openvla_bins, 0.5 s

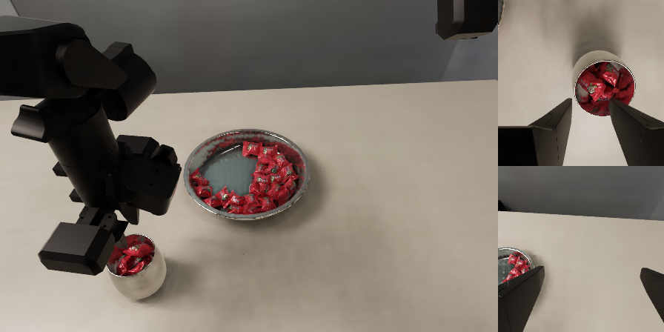R 266 -162 376, -7 -9 99, 99 -8 6, 86. L -162 84 433, 2 71 70, -14 69 -71, 33. Camera 464, -3 -71 -70

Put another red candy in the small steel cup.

128 128 128 128 128 128 255 131 122 127 128 127 128 100
